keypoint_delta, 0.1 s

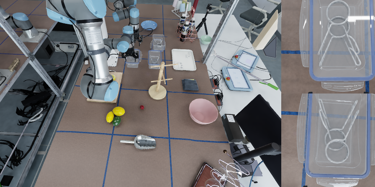R -80 892 979, 2 100 6, 100 -1 -6, 81. L -47 892 1202, -1 100 -7, -100 -1 6, 80. Camera 1002, 1 82 57, 100 -1 0

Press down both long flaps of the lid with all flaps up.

R443496510546499521470497525 L558496487528495477454498481
